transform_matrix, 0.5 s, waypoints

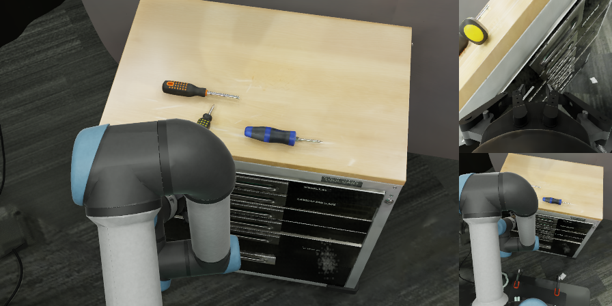R 526 211 -90, 67 -17 -73, -63 -64 -43, 48. Camera -178 -24 1294, 51 10 -86, 19 -98 0
matrix: 0.396 -0.633 0.666 0.526 -0.745 -0.645 -0.170 0.211 0.536 -0.429 -0.727 -0.090; gripper: 0.048

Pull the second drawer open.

matrix: -0.335 -0.732 0.593 0.526 -0.922 0.126 -0.366 0.185 0.193 -0.670 -0.717 -0.123
